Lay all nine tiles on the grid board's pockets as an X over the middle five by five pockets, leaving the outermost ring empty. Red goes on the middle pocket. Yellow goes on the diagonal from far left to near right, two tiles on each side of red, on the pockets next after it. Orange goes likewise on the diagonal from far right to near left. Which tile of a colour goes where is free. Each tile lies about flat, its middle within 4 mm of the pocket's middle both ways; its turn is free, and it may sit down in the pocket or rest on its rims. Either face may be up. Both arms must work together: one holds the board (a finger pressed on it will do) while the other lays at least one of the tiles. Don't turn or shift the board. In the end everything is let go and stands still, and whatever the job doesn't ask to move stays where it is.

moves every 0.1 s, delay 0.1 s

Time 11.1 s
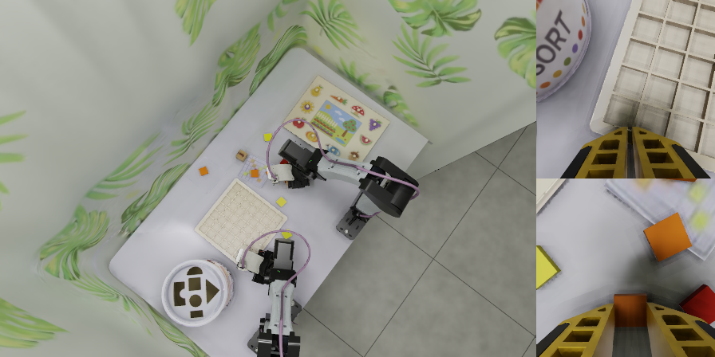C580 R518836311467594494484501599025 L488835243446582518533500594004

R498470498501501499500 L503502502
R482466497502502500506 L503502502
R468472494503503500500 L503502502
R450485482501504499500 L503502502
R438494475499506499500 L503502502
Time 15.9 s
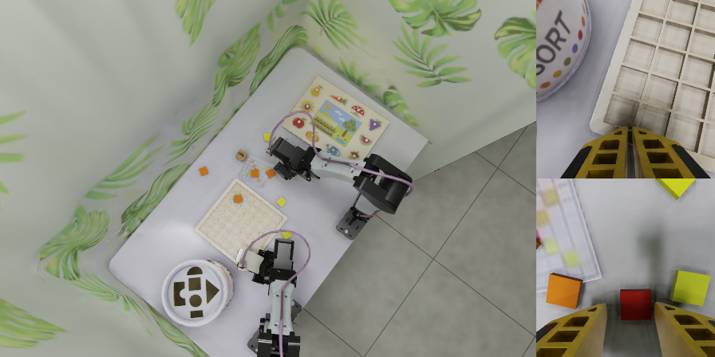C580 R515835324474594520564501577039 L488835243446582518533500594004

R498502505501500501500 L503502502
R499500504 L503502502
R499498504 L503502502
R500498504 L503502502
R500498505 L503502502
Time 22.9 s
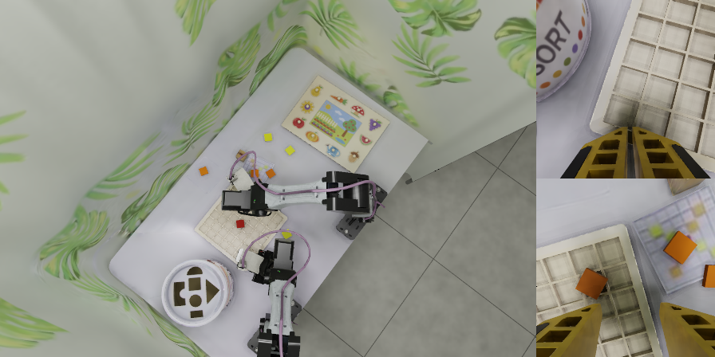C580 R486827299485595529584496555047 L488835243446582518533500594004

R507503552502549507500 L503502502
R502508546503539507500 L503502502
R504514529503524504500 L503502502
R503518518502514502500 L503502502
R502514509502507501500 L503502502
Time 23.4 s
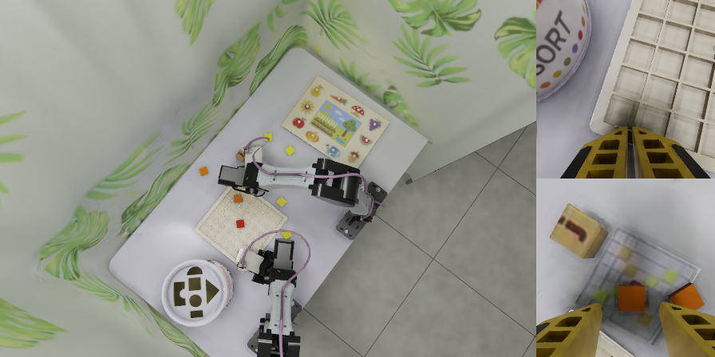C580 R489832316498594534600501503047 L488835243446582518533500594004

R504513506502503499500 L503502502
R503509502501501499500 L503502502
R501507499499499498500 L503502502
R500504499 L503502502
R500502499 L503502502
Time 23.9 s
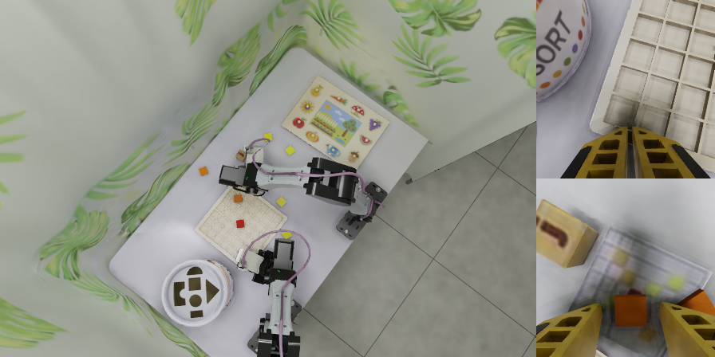C580 R490836316499594534600501501047 L488835243446582518533500594004

L503502502
L503502502
L503502502
L503502502
L503502502
L503502502
L503502502
L503502502
L503502502
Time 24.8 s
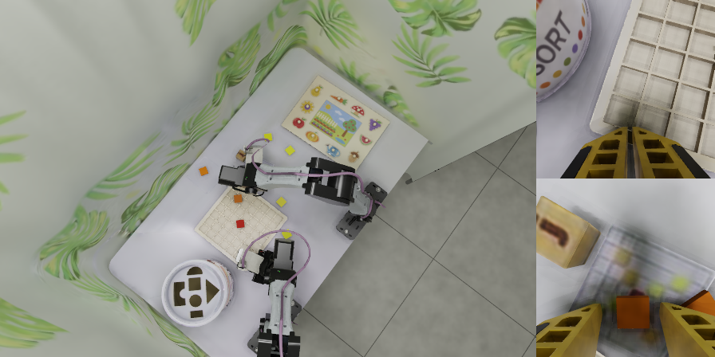C580 R489836316499594534600501501047 L488835243446582518533500594004

L503502502
L503502502
L503502502
L503502502
L503502502
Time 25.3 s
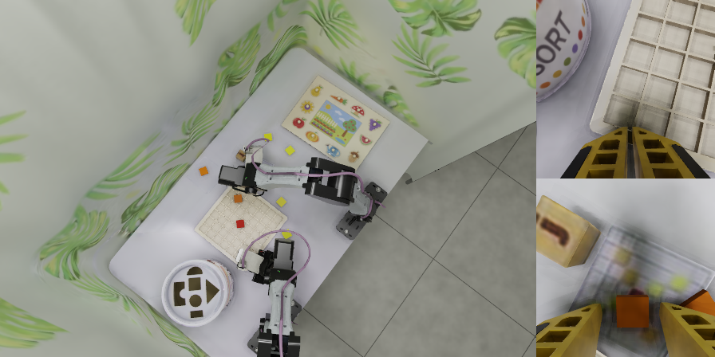C580 R489836316499594534600500502047 L488835243446582518533500594004

L503502502
R500500500500500501473 L503502502
R500500500500500501473 L503502502
R502501500500500499485 L503502502
R505501499 L503502502
R504484498 L503502502
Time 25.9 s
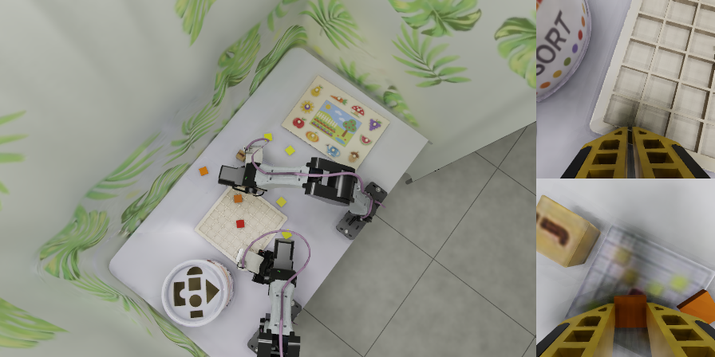C580 R489836316499594534600500502025 L488835243446582518533500594004

R503468496500500500500 L503502502
R500464486501499500506 L503502502
R495464477501498501500 L503502502
R488473459502496501500 L503502502
R484482447502496500500 L503502502
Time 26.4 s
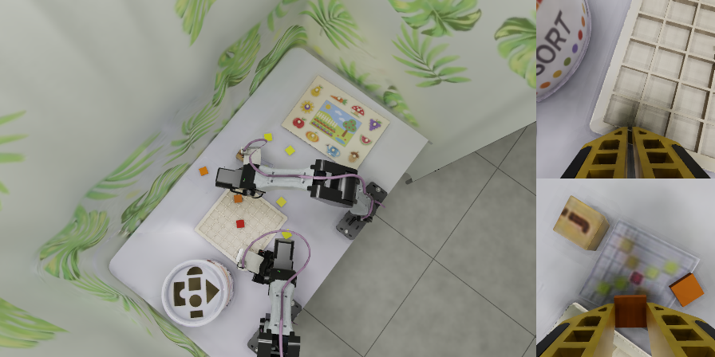C580 R488829312500594533600499505025 L488835243446582518533500594004

R480489443503497501500 L503502502
R479497444503498501500 L503502502
R483507455503501502500 L503502502
R486510465503502503500 L503502502
R491513481503504503500 L503502502
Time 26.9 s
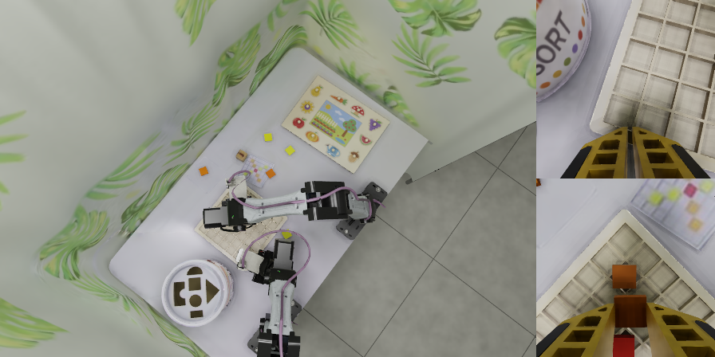C580 R477827286494594532599502515025 L488835243446582518533500594004

R492515491503504503500 L503502502
R497515499504504502500 L503502502
R500514502504503501500 L503502502
R502510502503501500500 L503502502
R504509502501500499500 L503502502
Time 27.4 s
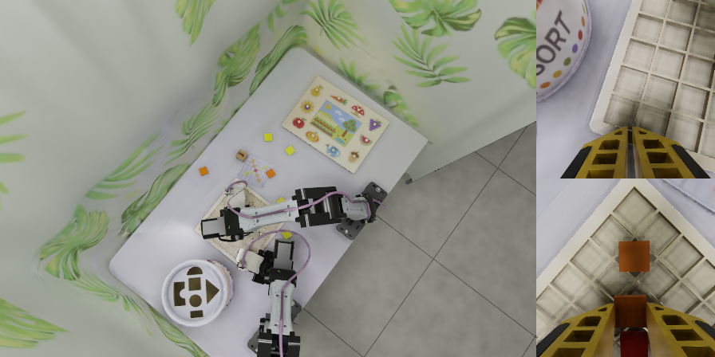C580 R476832283494594533599502513025 L488835243446582518533500594004

R505508502 L503502502
R505507502 L503502502
R504506502 L503502502
R504506502 L503502502
R504505502 L503502502
R504505502 L503502502
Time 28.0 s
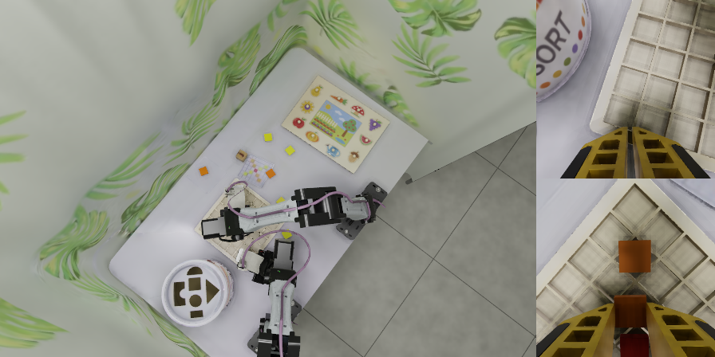C580 R476833283494594533599502512025 L488835243446582518533500594004

R503503502 L503502502
L503502502
L503502502
L503502502
L503502502
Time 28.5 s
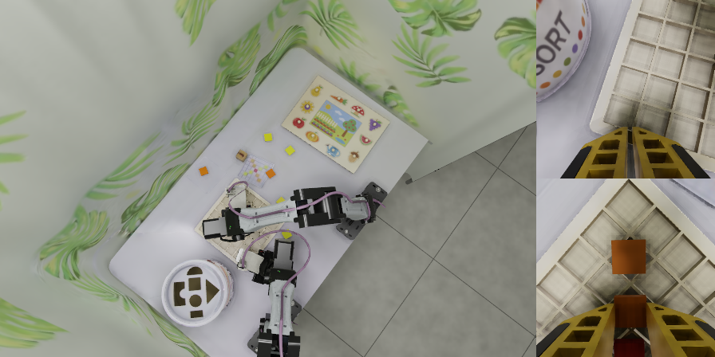C580 R477835283495594533599501512025 L488835243446582518533500594004

R500481503502499501524 L509493503501502498540
R500462506502498502524 L515484505502502497540
R503446518504494507514 L532484520501513494528
R503432529506491513500 L547486535502522490506
R516437547509485514500 L560488548501537490500
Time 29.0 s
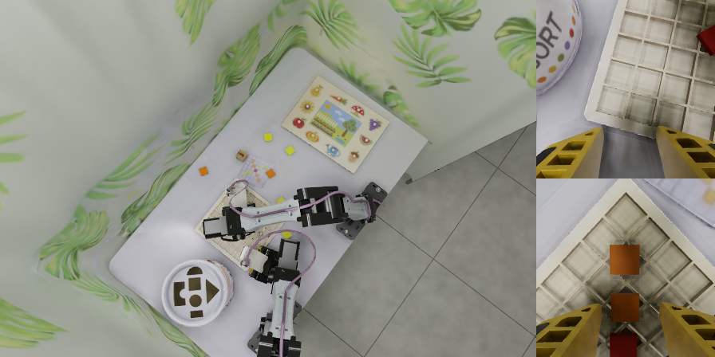C580 R479826286491593535599503517047 L495831248451584524543499590048

R527453559511481512500 L566488556501547490500
R537476563510475508500 L561491554501548493500
R537487560508471507500 L555494551502544495500
R532491560509470508500 L541501538502533497500
R526492559509469510500 L530504530502524498500
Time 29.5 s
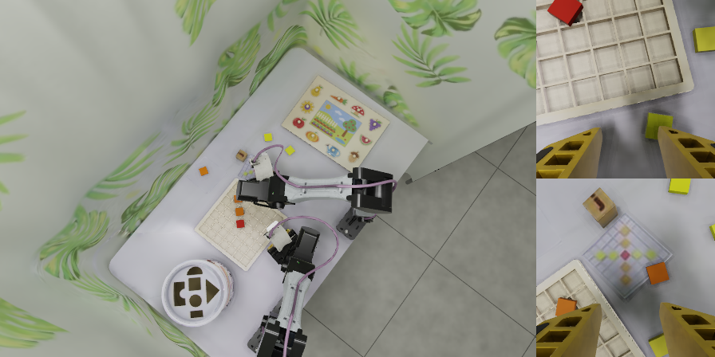C580 R499819310481590540594504535047 L512831261471588539578498562048

R521497557510471510500 L519506520502514498500
R518500556511472509500 L513507513501509498500
R512512545508476506500 L510505509501506498500
R507521537506479504500 L508504505501504498500
R498520522504483504500 L507502504501503498500
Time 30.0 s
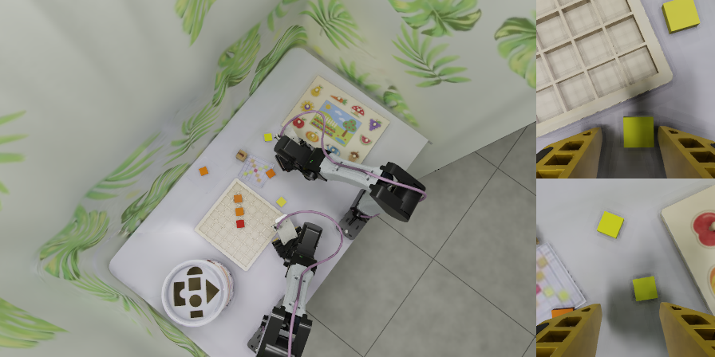C580 R519828334474588540584500554047 L516836264476589539586502551048

R493518511503486504500 L506502503501503498500
R489509505502489506500 L506501503501503498500
R487505503502493506500 L506501503501503498500
R488501504502496506500 L503499504502501499500
R490499503502498505500 L500498505503499499500
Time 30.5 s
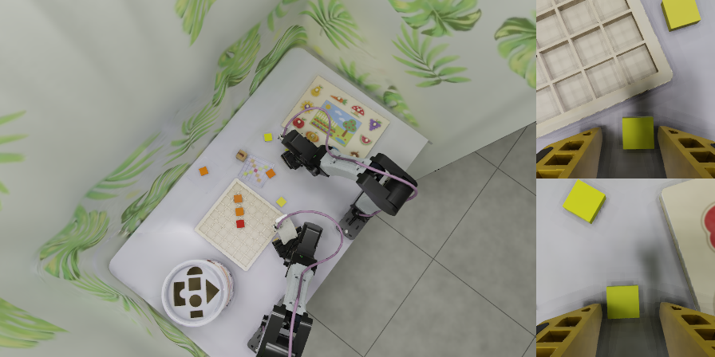C580 R521836336473589537578498562047 L516837264476589539587502550048

R491497502501499504500 L500498504
R493497501500499504500 L500498503
R493497501500499503500 L500498503
R494497501500499503500 L500498503
R493497501500499503500 L500498503
R494497501500499503500 L500498503
R494497501500499503500 L500498503
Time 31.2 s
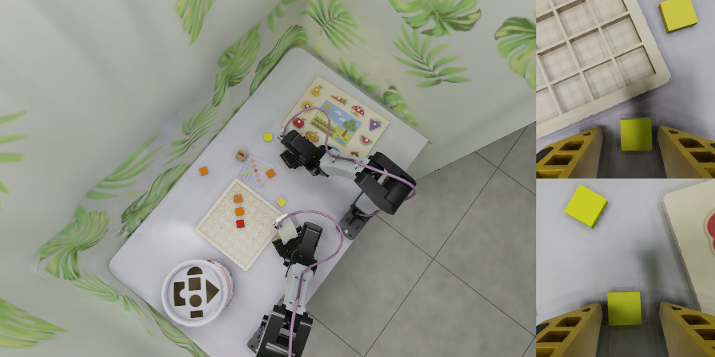C580 R521836336472588538578498562047 L516837265476588540587501550048

R494498500500499503500 L500498502
R495497500 L500499502
R495497500
R497497501
R497497501
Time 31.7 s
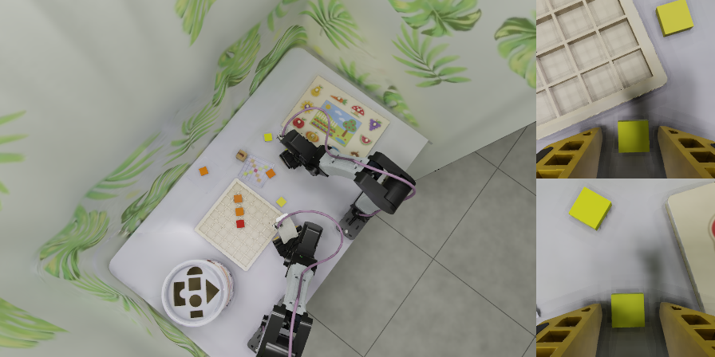C580 R520837336471588537578499563047 L516836265476588541587500550048

R498498501
R498498501
R499498501
hold
hold
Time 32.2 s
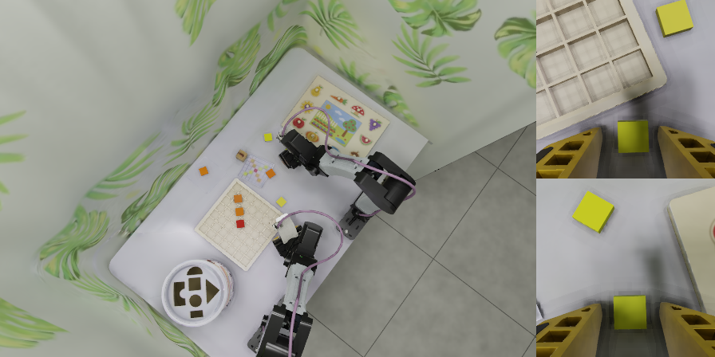C580 R519836336470588537578500563047 L516836265476588541586500550048

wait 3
L500499500500500501473
L500500499500500501473
L498501496498500501485
L497502493496500501500
L494488492497498502500
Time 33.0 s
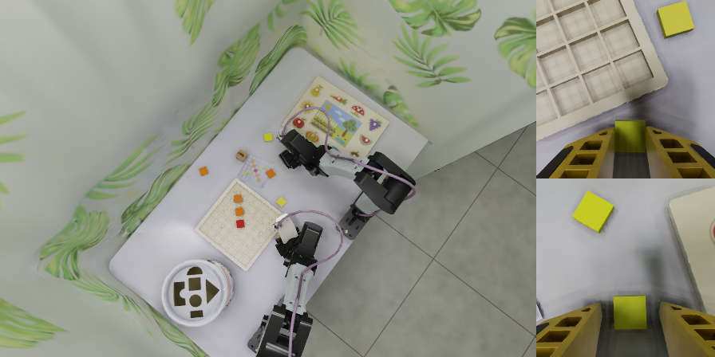C580 R519836336470588537578500563047 L516836265476588541586500551025

L491473493498496502500
L478468495497484503507
L467469501498474504500
L451479502497460504500
L442487498496452504500
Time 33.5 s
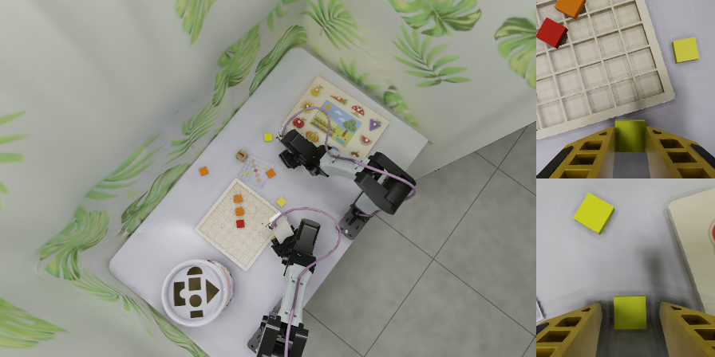C580 R519836336469588537578500563047 L508826266466587535574502568025

L434493499497446502500
L431494502499444501500
L430496506502447501500
L432498509504451501500
L443504509504462501500
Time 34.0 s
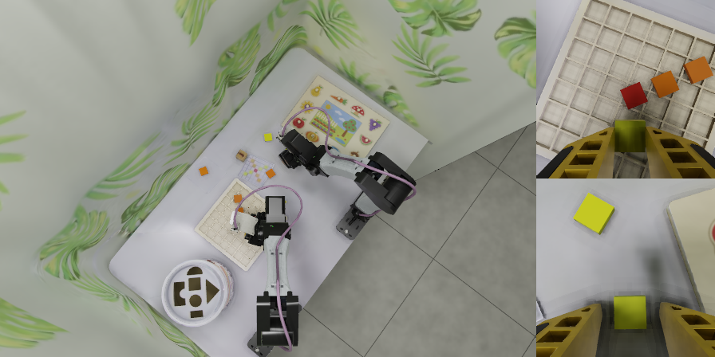C580 R519836336469588537578500563047 L483825271452587509519501598025

L452509509504472501500
L469514505501484500500
L480517503500491500500
L491516501499496500500
L496515499498498500500
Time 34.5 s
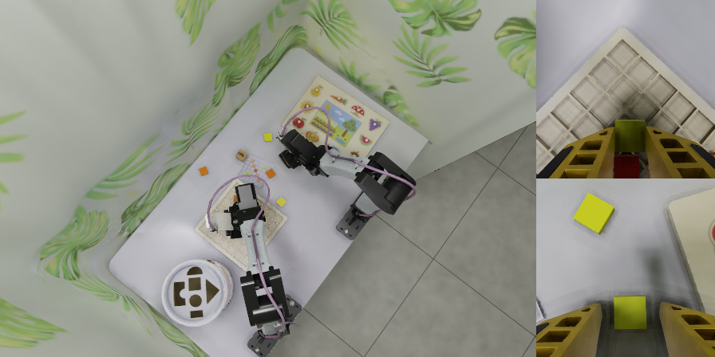C580 R519836336469588537578500563047 L468830273450587497488497599025

L501513497497500498500
L504514495496501497500
L504512494495501497500
L504510495496501497500
L504508495496501497500
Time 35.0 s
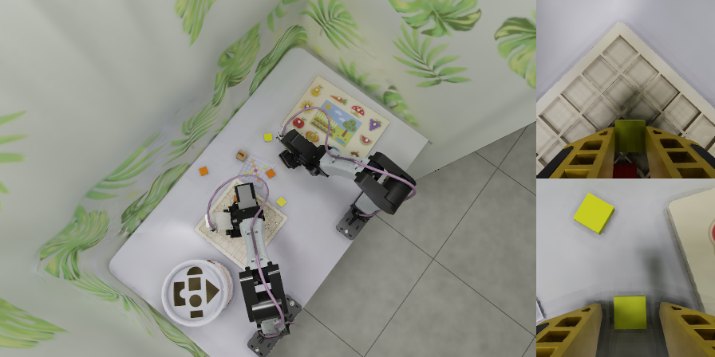C580 R519836336469588537578500563047 L467832274450587496487497599025

L504507496496501497500
L504507496496501497500
L504507496496501497500
L504506496497501497500
L503503497498501498500
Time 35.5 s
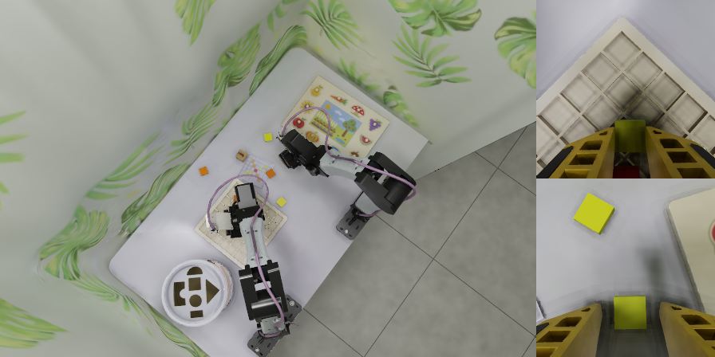C580 R519836336469588537578500563047 L468834273451587495487498599025

L502501498
L501500498
hold
hold
hold
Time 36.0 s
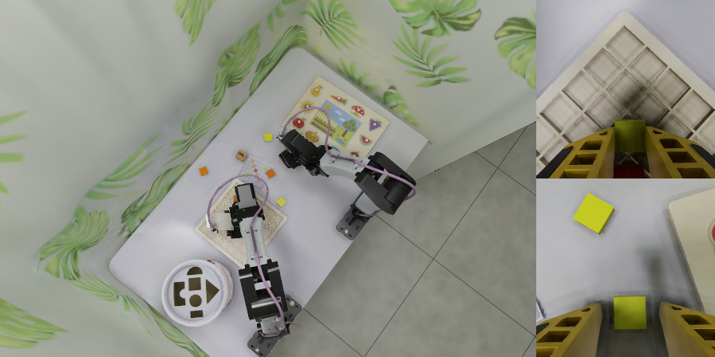C580 R519836336470588537578500563047 L468834273453588494488500599025

hold
R500500500500500500473 L496483508503503502524
R500500500500500500473 L493466515506506504524
R503502498499500499485 L485457530509516509515
R505504496498500497500 L477451544512526513500
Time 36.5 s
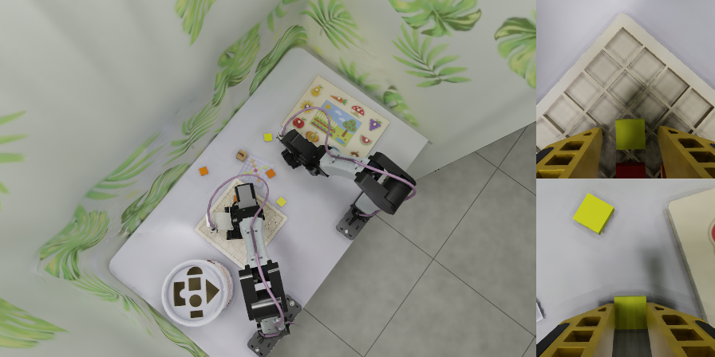C580 R519836336470588537578500563025 L468832273452588496492501600047

R503490494498498498500 L477468551510536513500
R501475492498496499500 L478484552507542511500
R493465481499489502506 L479493553506546511500
R485462471500481504500 L480494556506549512500
R482478448498469501500 L476486568511551514500
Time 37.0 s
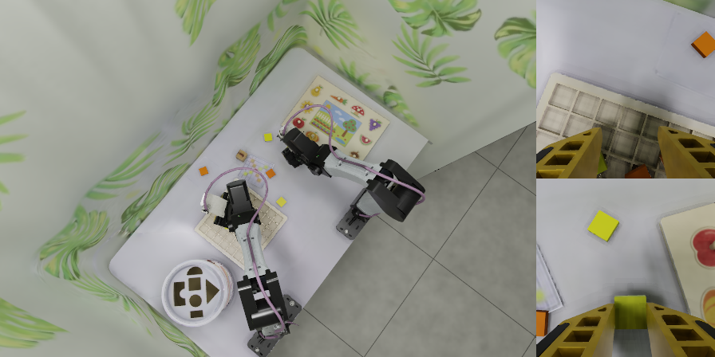C580 R518825334464585538574500568025 L461827288451583526541496591048

R482492433497462498500 L473480578514554516500
R479501421497456497500 L471483579515553515500
R478506416497454497500 L470483581515552515500
R476512414497455496500 L474486573514543513500
R473514415498458496500 L479490563513534512500
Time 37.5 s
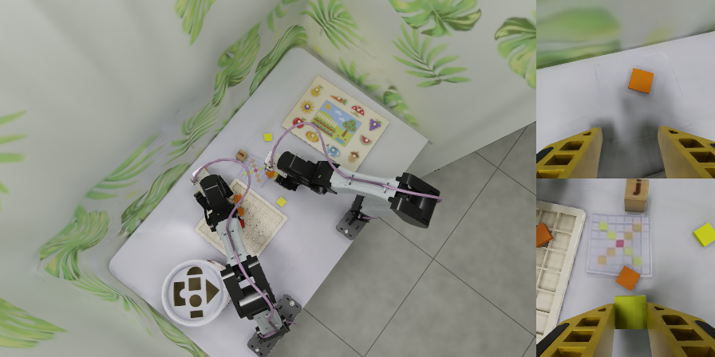C580 R507820307449585516529500596025 L449830310467577555584497554048

R473514421499465498500 L488497545511523509500
R470509429499472501500 L492502533509515506500
R470504447500482504500 L495503522508509504500
R471504460500489506500 L494500517507505503500
R482512476500495503500 L492494515508503503500
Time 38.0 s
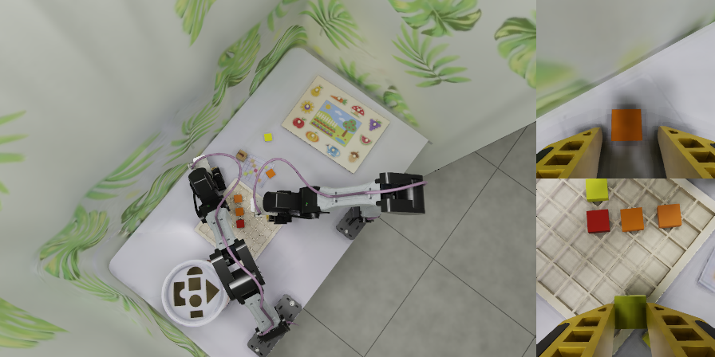C580 R500826281450587497492499600025 L448836317476575562593500537048

R492519486500499501500 L493497512506501502500
R497520493500501499500 L494497510506501501500
R503521496 L495498509505501501500
R505519496499500497500 L495499507504499501500
R505516495498498496500 L495501505503498501500
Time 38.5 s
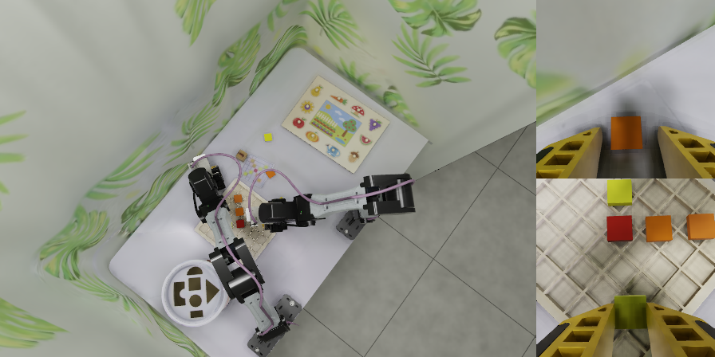C580 R497830277450586496490498599025 L448836318476573563593500536048

R503511495498498497500 L495501505503498501500
R502509495498498498500 L496501505503498501500
R501507495498498499500 L496501505503498501500
R502507495498498499500 L496501505503498501500
R502507496 L496501506503498501500
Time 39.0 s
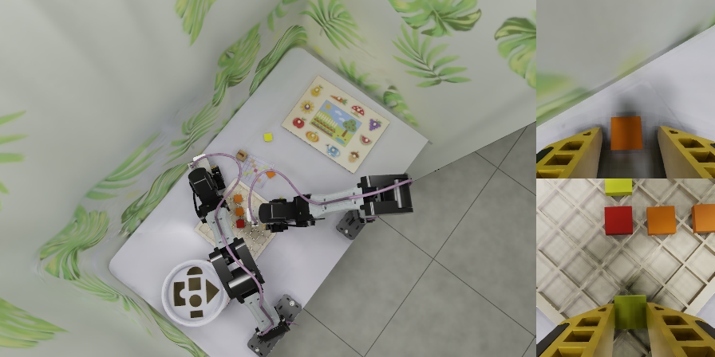C580 R498832277451587497490498599025 L448836318476573563593500536048

R503508496498499498500 L495501505503498501500
R503507496498499498500 L496500504
R503506496 L497501502
R502503497
R501501498
